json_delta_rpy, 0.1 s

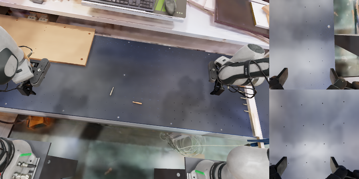R 487 -523 47, -2 0 -100, 100 -7 -2, 89. L 314 419 130, 0 -1 -100, -100 9 0, 89. Camera 0 1 838, 46 -6 -89, 9 -99 11

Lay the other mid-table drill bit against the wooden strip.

{"right": {"position": {"x": -8.7, "y": 27.3, "z": -0.2}}}
